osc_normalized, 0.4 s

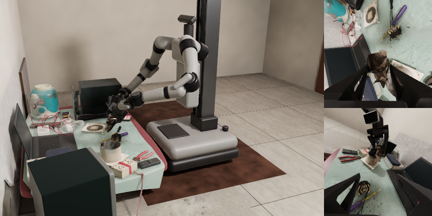R 475 -96 208, 39 90 -16, 85 -29 44, 89. L 541 78 211, 31 -57 -76, -70 41 -59, 55. Base. Camera 888 1691 873, -35 -87 -34, -93 38 0

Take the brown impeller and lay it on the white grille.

[0.000, 0.000, 0.000, 0.000, 0.000, 0.000, -0.98, -0.085, -0.151, -0.010, -0.416, 0.061, 0.049, 0.67, 0.000, 0.000, 0.000]
